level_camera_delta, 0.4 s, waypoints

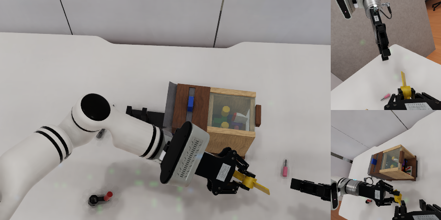R 243 603 161, -63 66 41, 75 65 11, 35. L 154 658 188, 85 50 -16, -41 44 -80, 20. Camera 776, 0 89 46, 100 0 0

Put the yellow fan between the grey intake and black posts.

R486506482484513528501 L495492497502503492486
